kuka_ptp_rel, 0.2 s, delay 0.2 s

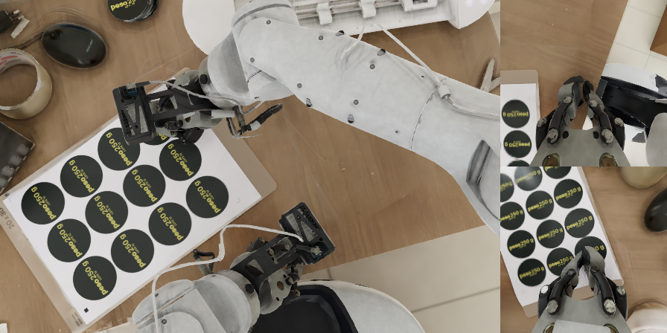R joints -25 -84 7 -47 -48 -44 23, 455 103 27, -2 67 -75, 100 3 0, 0. L joints 66 -55 -18 -112 64 -1 -40, 232 -36 24, 22 -63 -75, -94 -34 1, 0. Camera 216 34 904, 17 -5 -98, -26 -97 0

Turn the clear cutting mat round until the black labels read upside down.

R: PTP_REL {A1 2.42, A2 -8.52, A3 -2.64, A4 17.61, A5 -5.61, A6 -5.23, A7 -11.35}
L: PTP_REL {A1 -1.46, A2 1.33, A3 -1.60, A4 1.93, A5 -1.93, A6 -2.67, A7 1.48}
